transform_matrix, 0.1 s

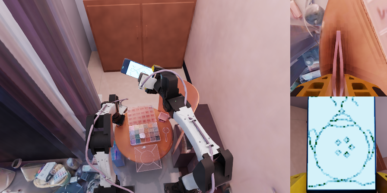R 447 -36 391, 91 36 -20, 34 -37 87, 75. L 413 171 23, 17 -8 -98, -41 -91 0, 12. Camera -111 17 894, 65 -3 -76, -6 -100 -2
right matrix: -0.239 0.336 0.911 0.447 0.855 -0.372 0.362 -0.036 0.461 0.865 -0.198 0.391; gripper: 0.075
left matrix: 0.897 -0.407 0.171 0.413 -0.400 -0.913 -0.076 0.171 0.187 0.000 -0.982 0.023; gripper: 0.012

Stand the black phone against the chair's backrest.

right matrix: -0.275 0.251 0.928 0.440 0.844 -0.400 0.358 -0.041 0.461 0.881 -0.102 0.431; gripper: 0.034
left matrix: 0.893 -0.422 0.156 0.415 -0.415 -0.906 -0.080 0.164 0.175 0.006 -0.984 0.013; gripper: 0.009
